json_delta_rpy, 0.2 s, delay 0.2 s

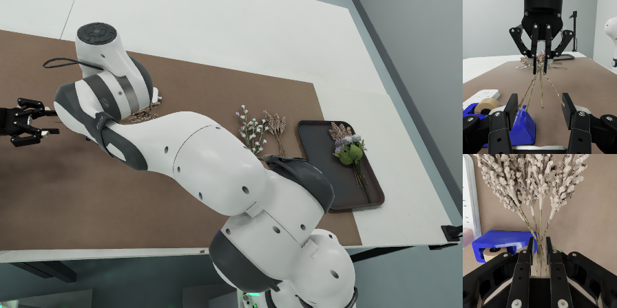R 476 116 131, 12 1 -99, -99 -11 -12, 20. L 460 258 126, 11 -99 0, -99 -11 -8, 56. Camera -36 -5 851, 49 -27 -82, -8 -96 27

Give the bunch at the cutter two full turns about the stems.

{"right": {"position": {"x": -0.1, "y": 0.2, "z": 0.4}, "grip": 0.58}, "left": {"position": {"x": 0.0, "y": 0.0, "z": 0.4}, "grip": 0.45}}
